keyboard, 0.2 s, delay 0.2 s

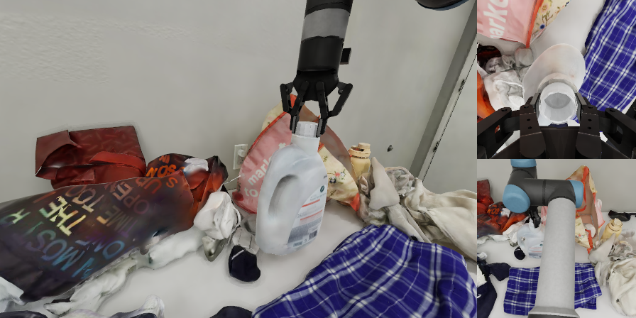R 150 52 382, 0 100 0, 83 0 -56, 42. Camera 404, 2 32 95, 100 -5 0

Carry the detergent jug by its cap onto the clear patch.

> x40
